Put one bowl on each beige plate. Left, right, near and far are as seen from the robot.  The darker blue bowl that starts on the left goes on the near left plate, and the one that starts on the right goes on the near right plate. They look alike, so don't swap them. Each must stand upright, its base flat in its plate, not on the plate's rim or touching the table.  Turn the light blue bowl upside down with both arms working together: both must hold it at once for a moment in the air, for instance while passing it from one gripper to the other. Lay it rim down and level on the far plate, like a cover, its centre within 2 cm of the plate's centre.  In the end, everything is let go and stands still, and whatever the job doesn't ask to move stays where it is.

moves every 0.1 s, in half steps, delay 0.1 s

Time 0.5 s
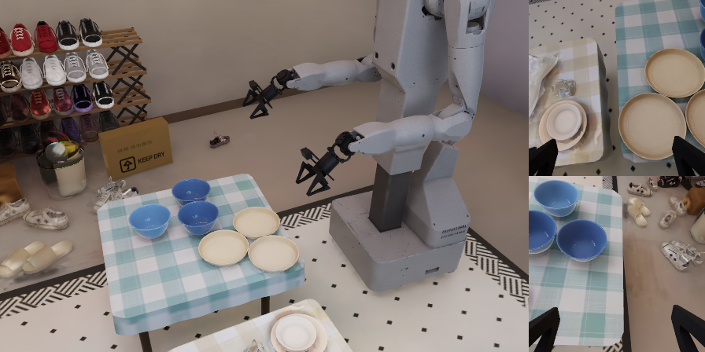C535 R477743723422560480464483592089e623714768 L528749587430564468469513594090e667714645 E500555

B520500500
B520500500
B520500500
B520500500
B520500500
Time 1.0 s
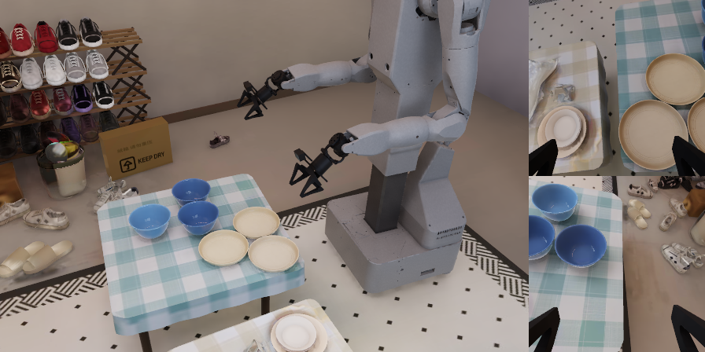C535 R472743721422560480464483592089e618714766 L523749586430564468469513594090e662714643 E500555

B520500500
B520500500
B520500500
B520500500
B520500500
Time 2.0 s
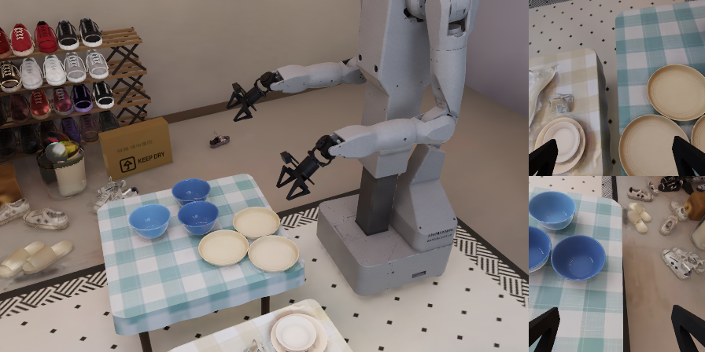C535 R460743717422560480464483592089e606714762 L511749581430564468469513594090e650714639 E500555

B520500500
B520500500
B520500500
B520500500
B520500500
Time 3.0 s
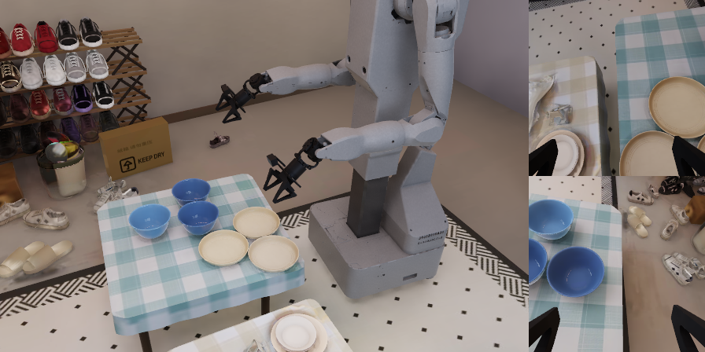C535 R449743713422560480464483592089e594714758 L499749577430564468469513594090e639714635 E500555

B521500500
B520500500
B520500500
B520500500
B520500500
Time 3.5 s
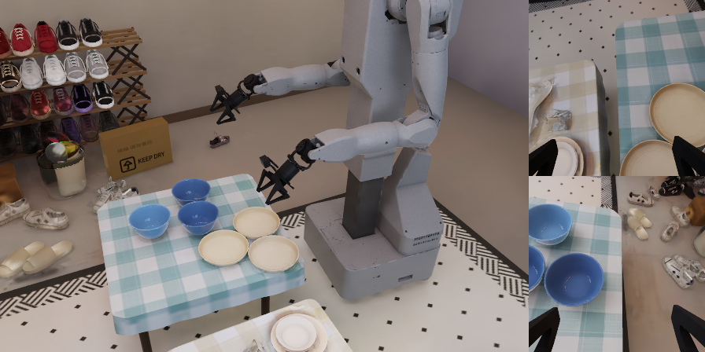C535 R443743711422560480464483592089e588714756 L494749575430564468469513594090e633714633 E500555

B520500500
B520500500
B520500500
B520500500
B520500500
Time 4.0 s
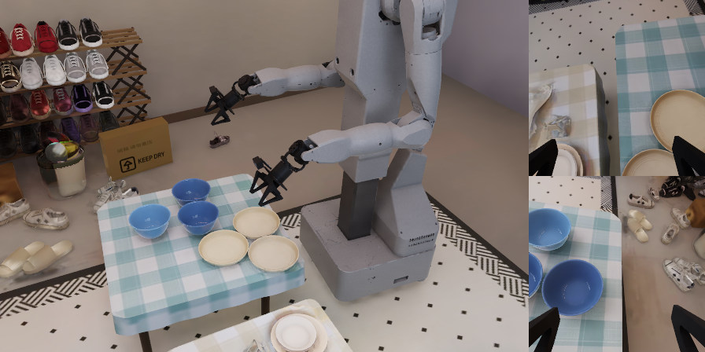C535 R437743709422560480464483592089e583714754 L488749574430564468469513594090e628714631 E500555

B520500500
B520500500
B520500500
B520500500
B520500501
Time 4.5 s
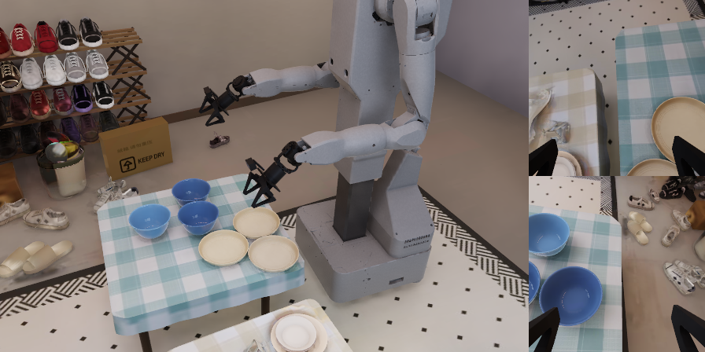C535 R431743707422560480464483592089e577714752 L482749571430564468469513594090e621714629 E500555

B520500500
B520500500
B520500500
B520500500
B520500500
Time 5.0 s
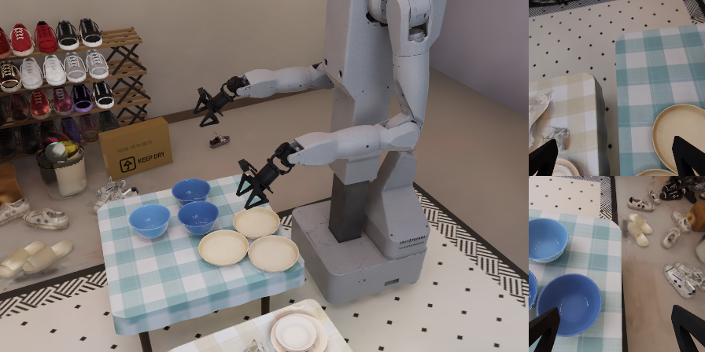C535 R425743705422560480464483592089e571714750 L476749569430564468469513594090e616714627 E500555

B520500500
B520500500
B520500500
B520500500
B520500500
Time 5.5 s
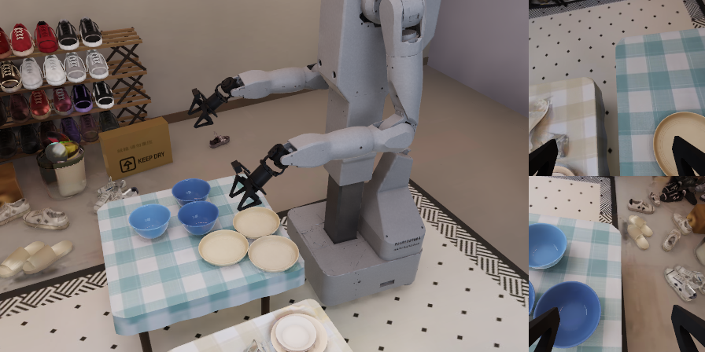C535 R420743703422560480464483592089e565714748 L470749567430564468469513594090e610714625 E500555

B520500500
B520500500
B520500500
B520500500
B520500500
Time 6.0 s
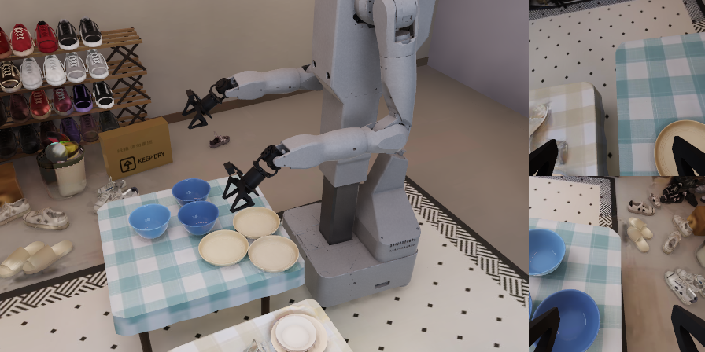C535 R414743701422560480464483592089e559714746 L465749565430564468469513594090e604714623 E500555

B520500500
B520500500
B520500500
B520500500
B520500500
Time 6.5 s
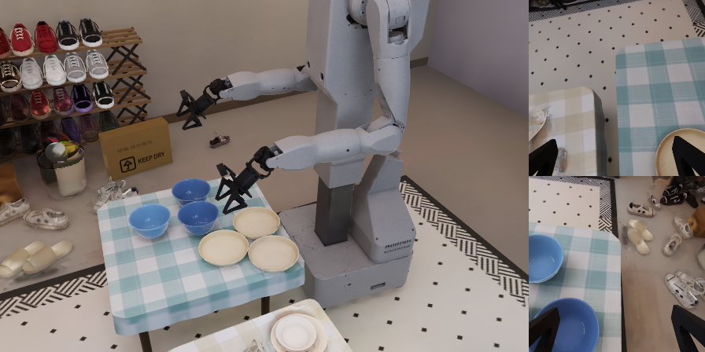C535 R408743699422560480464483592089e554714744 L459749563430564468469513594090e598714621 E500555

B520500500
B520500500
B520500500
B520500500
B520500500
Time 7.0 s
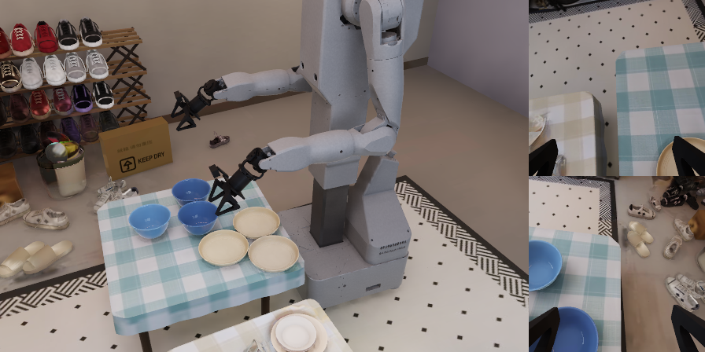C535 R402743697422560480464483592089e548714742 L453749561430564468469513594090e593714619 E500555

B520500500
B520500500
B520500500
B515500500
B510500500
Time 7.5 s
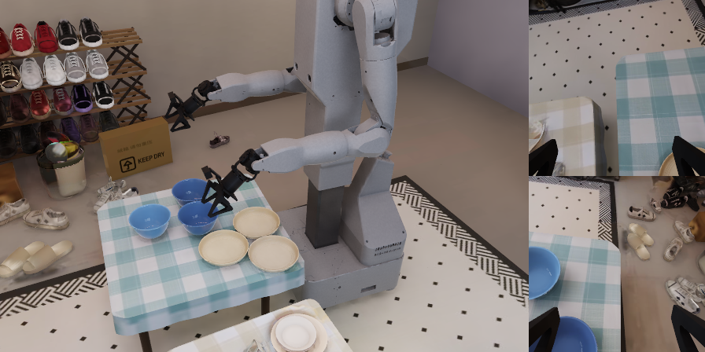C535 R397743695422560480464483592089e543714740 L448749559430564468469513594090e587714617 E500555

B506500500
hold
hold
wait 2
R504508501499502497500 L501506509503498499495
R508514503496504492500 L501512515506498496495
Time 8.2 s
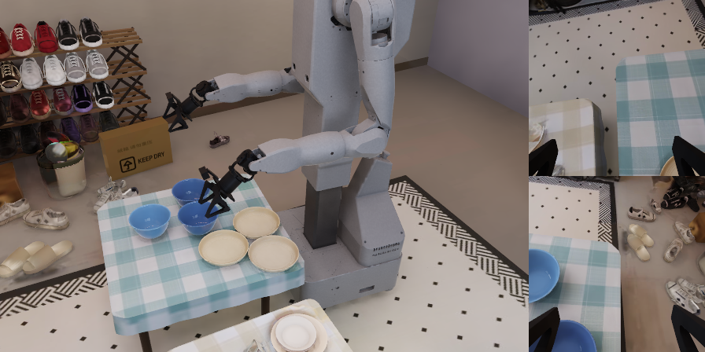C535 R396743694422560480464484592089e542715738 L447749559430564468469513594088e585714617 E500555

R516528503492510487491 L500524532511496491492
R523542506489514482491 L498536544518494489495
R532554505487518476490 L495544557523492489492
R537560502486518472500 L493548563524490487495
R527544503490514480500 L494534547517492489500
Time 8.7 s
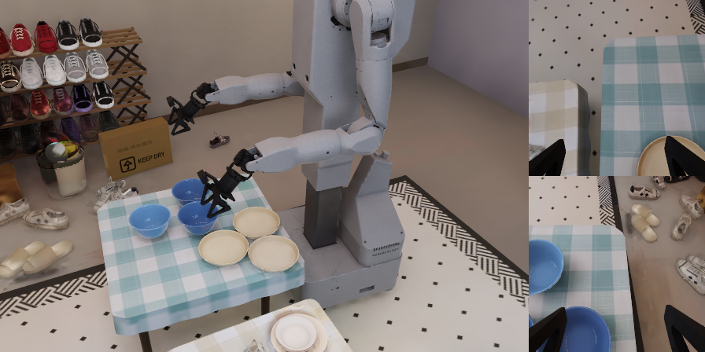C535 R401753697431570483474497596075e544715731 L447758569439574474465504593075e581715624 E500555

R525542500489514482495 L494534549518494489495
R528548505486516478495 L498540550521492488495e474498527
R523540506489514482500e503500486 L498534535517492489500e480498514
R524542498490514480495e499500489 L498536544517494489495
R528548505489514477495 L496540549519492488495
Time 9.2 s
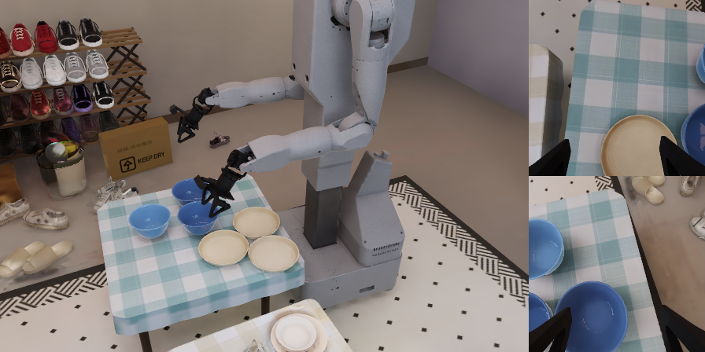C535 R407763697442579483486510598068e546715723 L447767579447583482459494591068e576715631 E500555

R518536515491514482500 L494532547516494491500
R525540502489514482496 L492532552518496489495e500502451
R529546495486516478495e492500510 L499540546520492486495e497500448
R520538496489512482500e490502528 L502536524515494488500e494500456
R522542510490512480495 L500538523513494487495
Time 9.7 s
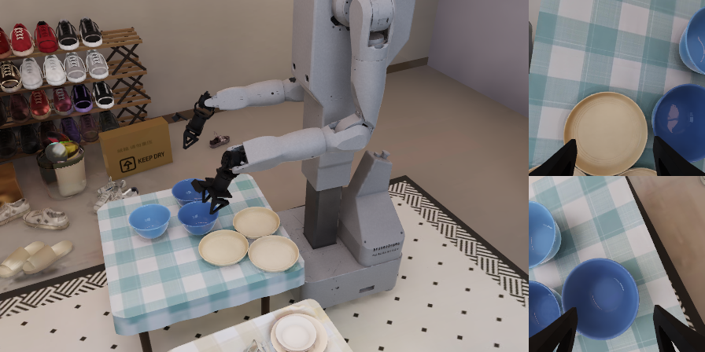C535 R413772698452586482500520598060e546715720 L446775594456589494453483586060e573715628 E500555

R522548529491518478495 L500542538517492487495
R520540515493512483500 L495532539516494491500
R522540510491512482495e488500523 L493530551518494491495e479498499
R526544505489516477495e485500520 L496540556520492486495e472496503
R518536510491512482500 L494532540517494489500
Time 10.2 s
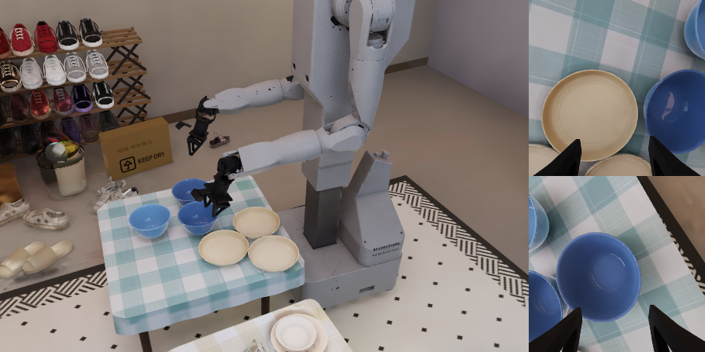C535 R419783700466592479517528595052e544715726 L447785602465594504445476580051e569714626 E500555

R514536520495512483495 L495530532512494489495
R518536508491514482495e488500504 L494530540516494491495e477496500
R518536502491512482500e487500508 L494532549518494491500e478496490
R511522499494506492500 L496518530510498495500
R507518509496506492500 L499514508504496495500
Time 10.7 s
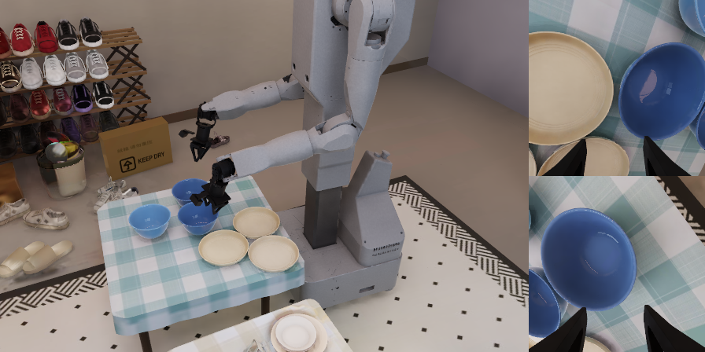C535 R425793702479594475531531590045e541715728 L446793615473595517439470574044e563714627 E500555

R507516509494508492500e490500524 L498516506506496496500e491498476
R508518507495508490500e486498533 L495516520508496494500e492498468
R508516507498504493500 L497512514506498496500
R502514518502504494500 L499510496501496496500
R504510508e491498533 L498506499
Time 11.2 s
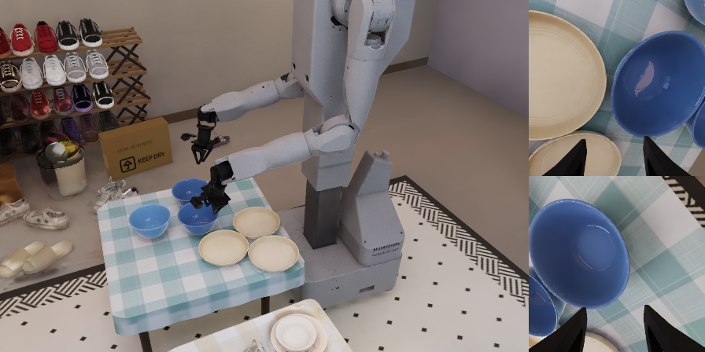C535 R427796704483595473538531587045e539715732 L446796617476595521436469570044e561713623 E500555

R504508501498504495500e487498542 L499508508503498497500e497498465
R502508511 L499508510e496496456
R500512523501506496500 L498508499503500497500
R503510510 L499508478
R504504499e490496528 L497502490
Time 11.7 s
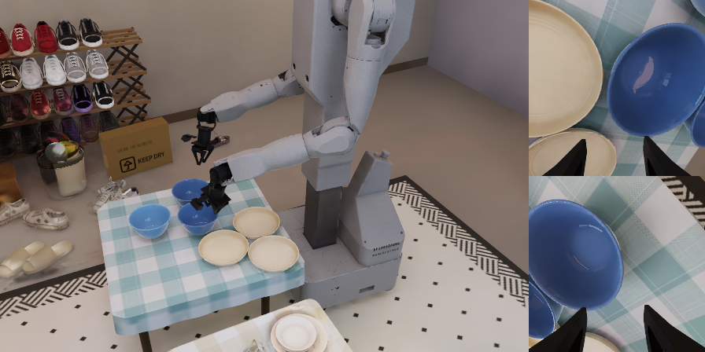C535 R427798704485595472541532585045e537714737 L446798619478595523434468568044e561713619 E500555

R501500496e492496529 Le500498483
R499500508 Le501498485
R493500519 L500500494
R497500508 L501500490
hold
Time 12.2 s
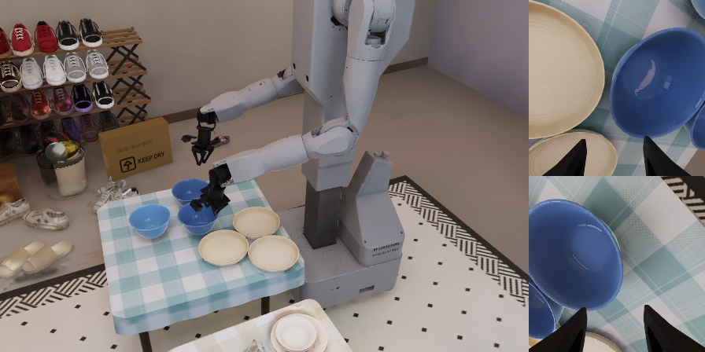C535 R427798704485595471542532585045e536714740 L446798619478595523434468568044e560713618 E500555

hold
hold
hold
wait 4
R501512496 L496512505
R500526494 L495524509
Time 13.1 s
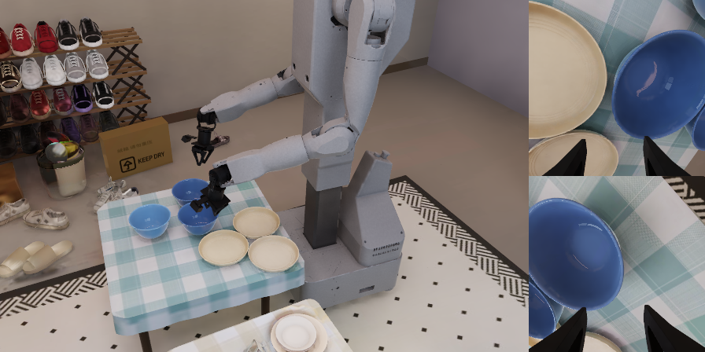C535 R427799703485595472542532585045e536714740 L446798619478595523434468568044e560712617 E500555

R501552490e470494519 L491548514
R496566486e456492517 L486562516e461490484
R492544499501498498500 L488544511e469490481
R485538505 L485534505
R486538493 L481536500
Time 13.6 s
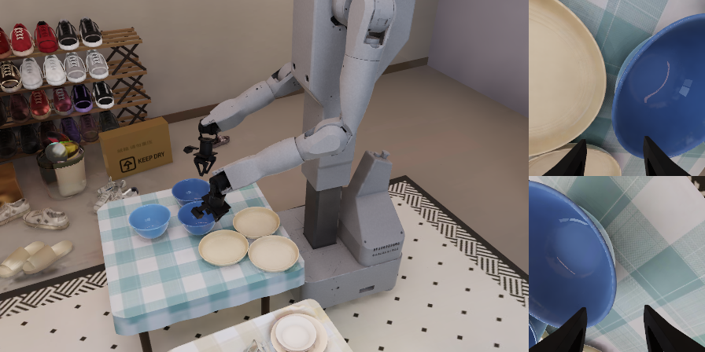C535 R428811701487595472542531585045e530713742 L445811624479595524434468568044e553711615 E500555

R490540486 L485540501
R494532487e468494500 L487532508
R494526487e471494503 L488524509
R493520491 L487518514
R486514504 L488514511
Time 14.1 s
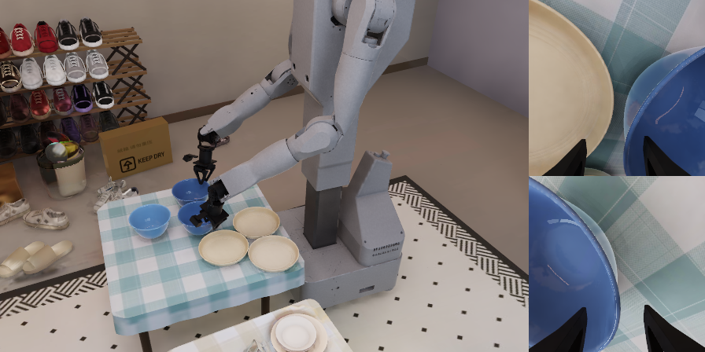C535 R428820697488595471541531586045e524712741 L443819622479595522433469568044e546709615 E500555

R490512499 L490512505
R496510494 L492508504e488494492
R496510492 L492508504e488494492
R496512494 L491508501
R494512492 L493512495
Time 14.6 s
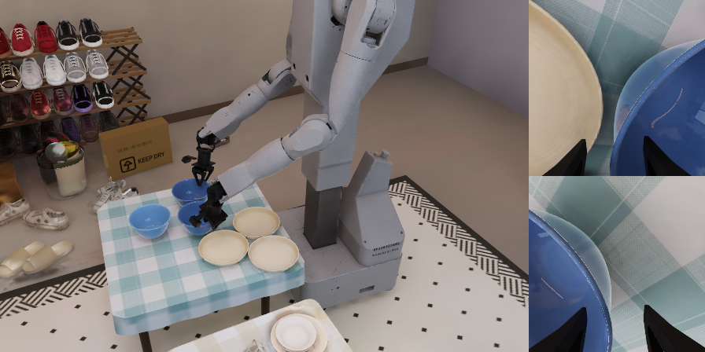C535 R426823698487595472542531586045e521712740 L442822625479595523434469568044e542707616 E500555

R497506490 L493506502
R499500491e492498504 L494500500
R498500493e495498507 L495496502
R499500497 L497498501
R492496504
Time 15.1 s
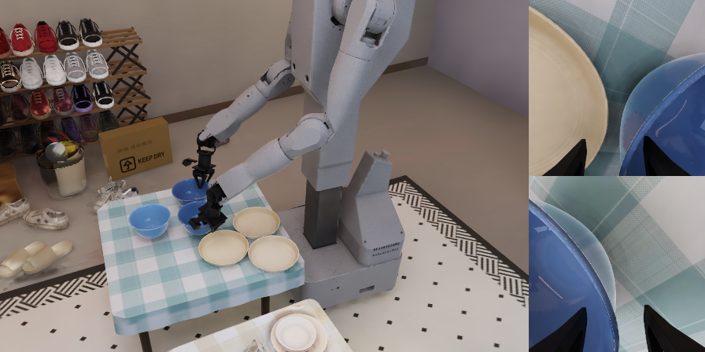C535 R427825696488595471541531586045e519711739 L442823624479595522433469568044e540706616 E500555

R493496502
hold
hold
hold
hold
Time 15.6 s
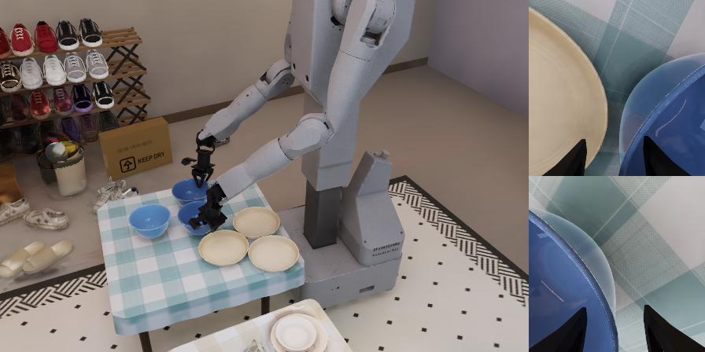C535 R426824697487595471541531585045e519711739 L441823624479595522433469568044e540706616 E500555

hold
R502500501500500500460 L499498502500498500460
R500500500500500500460 L500500500499498502460
R502500501500500500470 L500500500500500500470
R502500501500500500491 L502500501500500500490
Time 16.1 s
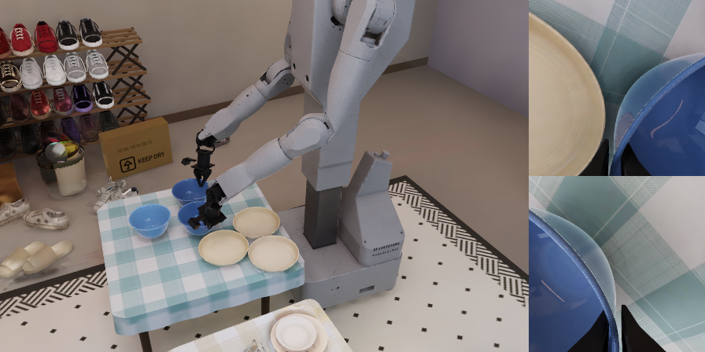C535 R426824697487595471541532585004e519711739 L440822624477595523434467567004e540706616 E500555

L504502499
L504504499
L504502499
hold
hold
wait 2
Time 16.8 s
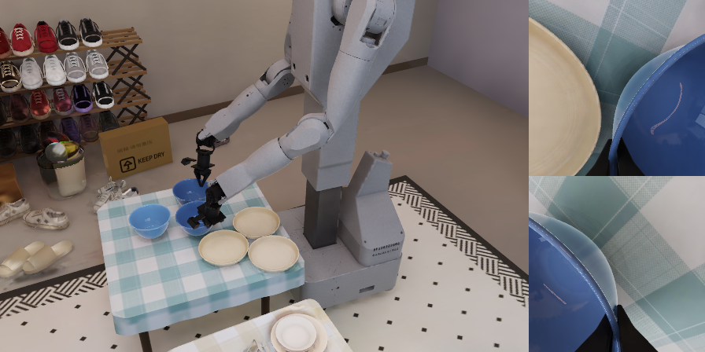C535 R426824697487595471541532585003e519711739 L440822624477595523433468567004e541707616 E500555

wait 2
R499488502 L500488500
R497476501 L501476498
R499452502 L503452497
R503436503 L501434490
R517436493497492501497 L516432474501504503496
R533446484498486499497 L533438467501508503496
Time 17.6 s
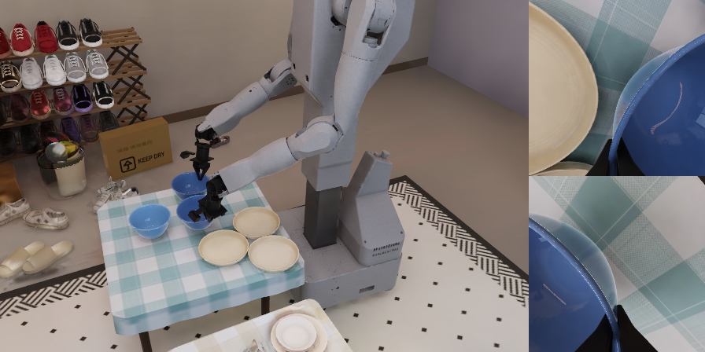C535 R425812697486595472540531586001e524712744 L442812624479595522434469569004e551709613 E500555

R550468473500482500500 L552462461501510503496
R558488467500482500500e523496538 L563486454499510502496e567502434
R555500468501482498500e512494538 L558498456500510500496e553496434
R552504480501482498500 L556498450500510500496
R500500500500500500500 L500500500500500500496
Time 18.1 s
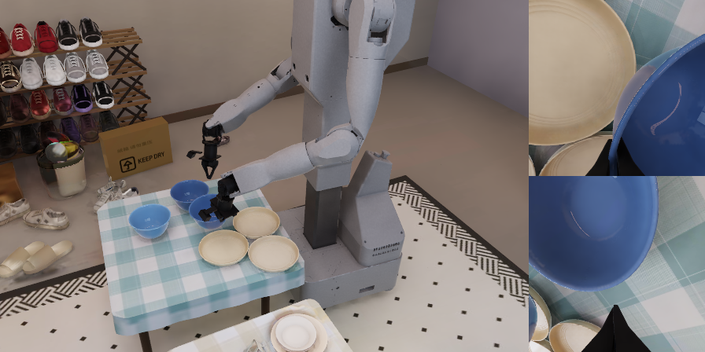C535 R438808689492595469527532591000e530712750 L458809613482596523440471574004e564711603 E500555

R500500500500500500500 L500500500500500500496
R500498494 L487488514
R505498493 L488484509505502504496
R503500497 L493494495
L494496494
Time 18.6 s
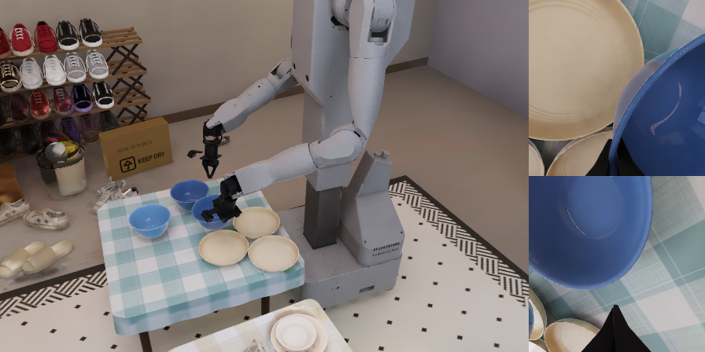C535 R437808690491595469526532591000e530712751 L457809615482595524440470574004e566711602 E500555

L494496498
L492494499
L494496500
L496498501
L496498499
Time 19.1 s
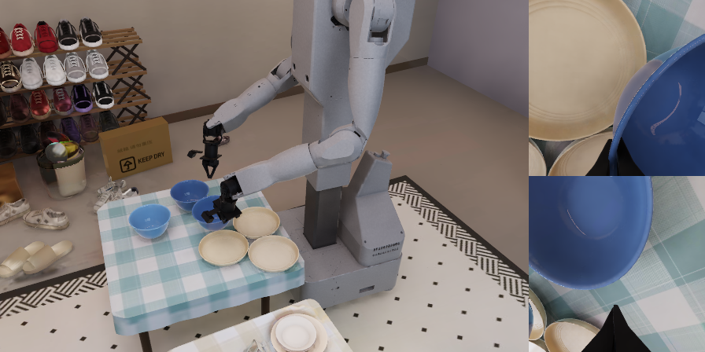C535 R437808690491595469526532591000e530712751 L458809615482595524440470574004e566711602 E500555

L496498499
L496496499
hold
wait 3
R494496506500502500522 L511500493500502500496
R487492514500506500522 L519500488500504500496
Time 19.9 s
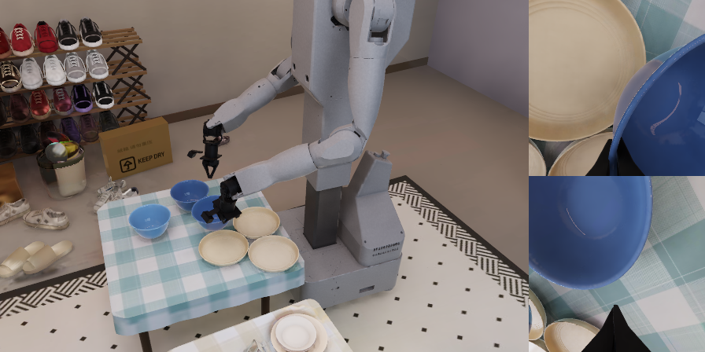C535 R437808690491595469526532591002e530712751 L458809615482595524440470574004e566711601 E500555

R472482531500512500540 L540502471499508502496
R461474544500516500526e488492528 L561504460500510500496e545484431
R462472542499516502514e484490533 L577508451498512499496e552478419
R463476546501514503500 L576508440496512499496
R467480541502512501500 L563502441496510501496
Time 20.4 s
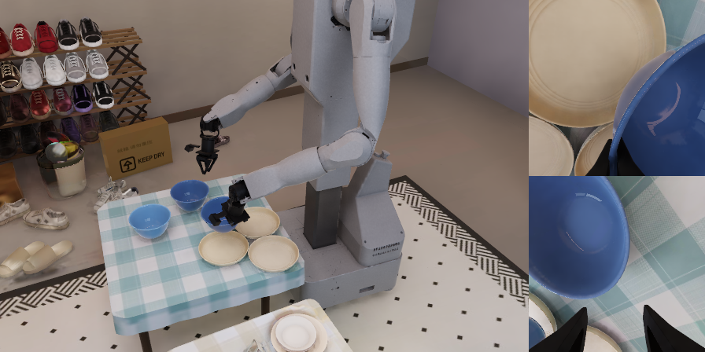C535 R431803698488595470536532588044e529711755 L470809607483595527447468579004e574707588 E500555

R476484526502510501500 L560502449498510499496
R484488516500506500500 L561500458500512500496e536466428
R488490511e488492521 L561502460500512500496e530462426
R491494507e486490523 L563502459500512500496
R492496512 L559498440497510501496
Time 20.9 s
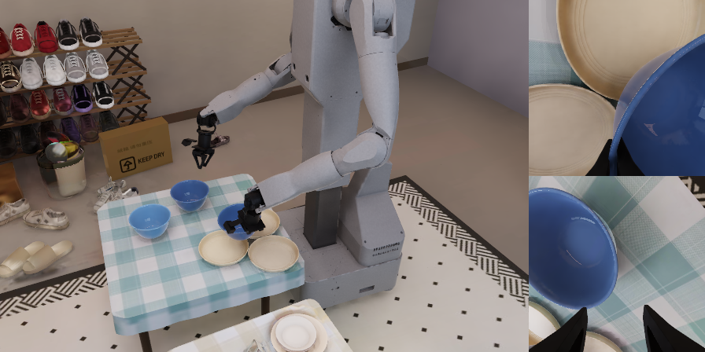C535 R429802701488595471540532586044e528710757 L484809598487595530455468583004e584701574 E500555

R488494509 L554498443497508503496
R491496501 L561502452497510501496e527456440
R494496500 L567504460498512499496e524454438
R496496501e490494516 L560502462499512497496
Re490492518 L527494461
